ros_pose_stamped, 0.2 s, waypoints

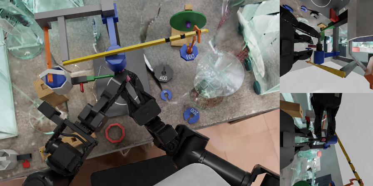R 442 19 224, 86 34 38, 38 -93 -2, 14. L 412 7 279, 67 -74 1, -1 0 100, 23. Camera 200 16 977, 22 -5 -97, -23 -97 0
right_pose: {position: {x: 0.4423, y: 0.0192, z: 0.2237}, orientation: {x: -0.550, y: -0.098, z: -0.813, w: 0.166}}
right_gripper: {position: 0.0140}
left_pose: {position: {x: 0.4125, y: 0.0068, z: 0.2789}, orientation: {x: 0.658, y: 0.251, z: 0.257, w: 0.661}}
left_gripper: {position: 0.0226}

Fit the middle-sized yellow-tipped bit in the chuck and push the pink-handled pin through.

right_gripper: {position: 0.0000}
left_pose: {position: {x: 0.3946, y: 0.0239, z: 0.2772}, orientation: {x: 0.660, y: 0.250, z: 0.257, w: 0.660}}
left_gripper: {position: 0.0267}
